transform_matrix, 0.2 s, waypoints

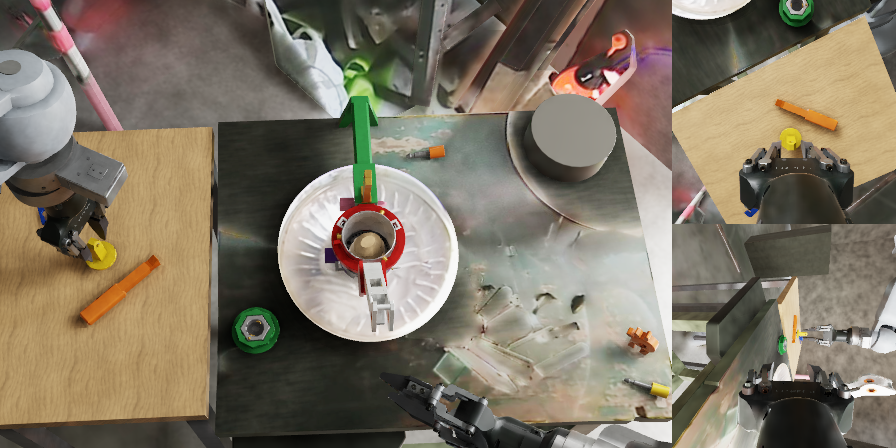R 323 17 71, 40 88 -26, 12 23 97, 53. L 478 390 43, 0 1 -100, -95 31 0, 31. Camera 92 60 959, 43 4 -90, 8 -100 0
right matrix: -0.911 0.119 0.396 0.323 0.413 0.232 0.881 0.017 0.013 0.965 -0.261 0.071; gripper: 0.053
left matrix: -0.310 -0.951 0.002 0.478 -0.951 0.310 0.012 0.390 -0.012 0.002 -1.000 0.043; gripper: 0.031

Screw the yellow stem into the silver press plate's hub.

right matrix: -0.911 0.119 0.395 0.323 0.413 0.233 0.881 0.017 0.013 0.965 -0.261 0.071; gripper: 0.054
left matrix: -0.307 -0.952 0.002 0.478 -0.952 0.307 0.010 0.390 -0.010 0.001 -1.000 0.037; gripper: 0.030
